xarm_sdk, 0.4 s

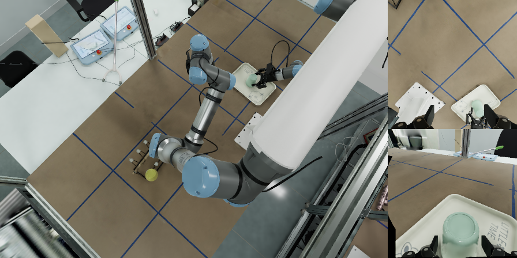R 280 -295 44, 69 39 -61, 49 -87 0, 83. L 414 49 387, -19 -18 -97, 69 -72 0, 88. Camera 102 594 1463, 18 -23 -96, -78 -63 0
right.set_servo_cartesian([279.7, -295.4, 44.2, -180.0, -52.5, 29.2])
right.set_gripper_position(802)
left.set_servo_cartesian([413.8, 49.3, 386.6, -179.7, 15.0, 43.9])
left.set_gripper_position(850)

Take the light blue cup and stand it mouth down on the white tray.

right.set_servo_cartesian([240.2, -317.9, 79.4, -180.0, -52.4, 29.2])
right.set_gripper_position(850)
left.set_gripper_position(847)
